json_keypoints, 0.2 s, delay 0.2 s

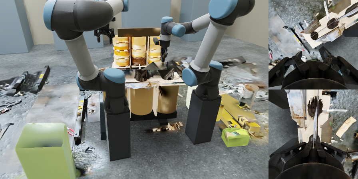R 306 -104 166, 7 -1 -100, 99 -14 7, 3. L 331 321 316, 2 0 -100, -64 -77 -1, 85. Camera -962 444 653, 85 -22 -48, -25 -97 0
{"right": {"points": [297.4, -103.5, 286.1, 294.8, -102.8, 165.6, 317.8, -106.1, 167.3]}, "left": {"points": [328.8, 320.9, 436.1, 297.3, 280.8, 315.5, 364.4, 361.5, 316.8]}}

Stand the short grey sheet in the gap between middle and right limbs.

{"right": {"points": [313.3, -106.6, 275.1, 313.3, -106.9, 154.6, 333.4, -109.8, 156.4]}, "left": {"points": [328.7, 320.9, 436.0, 297.2, 280.8, 315.4, 364.4, 361.5, 316.7]}}
